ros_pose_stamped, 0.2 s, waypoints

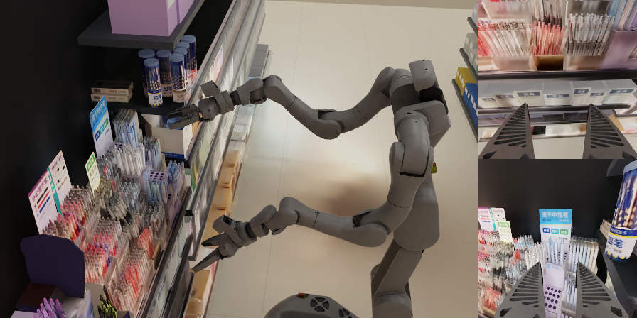R 693 -95 390, 90 33 -29, 34 -94 0, 71. L 525 224 24, 76 -1 -65, -2 -100 -1, 119. Base. Camera 152 1545 1385, 14 -81 -56, -99 -17 0
right_pose: {position: {x: 0.6929, y: -0.0954, z: 0.3896}, orientation: {x: -0.791, y: -0.140, z: -0.586, w: 0.104}}
right_gripper: {position: 0.0709}
left_pose: {position: {x: 0.5246, y: 0.2239, z: 0.0240}, orientation: {x: 0.909, y: -0.010, z: 0.417, w: 0.001}}
left_gripper: {position: 0.1187}
base: {forward: 0.0000, left: 0.0000, turn_left: 0.000}

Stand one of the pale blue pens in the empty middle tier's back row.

right_pose: {position: {x: 0.6929, y: -0.0955, z: 0.3898}, orientation: {x: -0.791, y: -0.139, z: -0.586, w: 0.104}}
right_gripper: {position: 0.0705}
left_pose: {position: {x: 0.5248, y: 0.2239, z: 0.0240}, orientation: {x: 0.909, y: -0.010, z: 0.417, w: 0.001}}
left_gripper: {position: 0.1186}
base: {forward: 0.0095, left: 0.0015, turn_left: 0.000}
